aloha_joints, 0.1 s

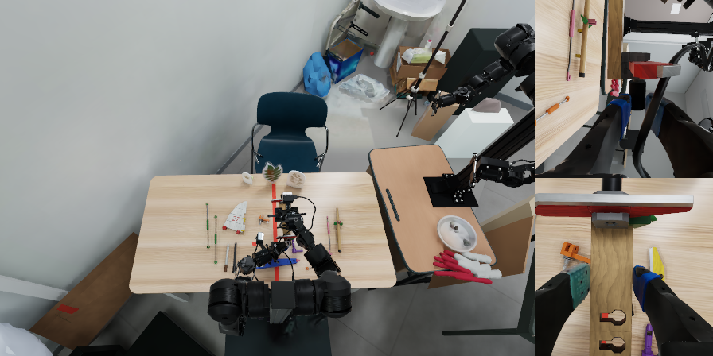R joints 31 9 -34 80 25 -28 -62, 401 -56 146, 57 12 -81, 7 -99 -10, 32. L joints 13 -1 12 90 -81 -8 49, 241 -64 168, 46 -88 -15, 8 -12 99, 12. Camera -97 46 1329, 49 -3 -87, -4 -100 1
[0.229, -0.020, 0.203, 1.577, -1.420, -0.138, 0.857, 0.13, 0.536, 0.158, -0.588, 1.390, 0.439, -0.482, -1.080, 0.35]

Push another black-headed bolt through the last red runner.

[0.224, -0.010, 0.188, 1.580, -1.410, -0.125, 0.828, 0.00, 0.527, 0.150, -0.583, 1.395, 0.458, -0.482, -1.101, 0.00]
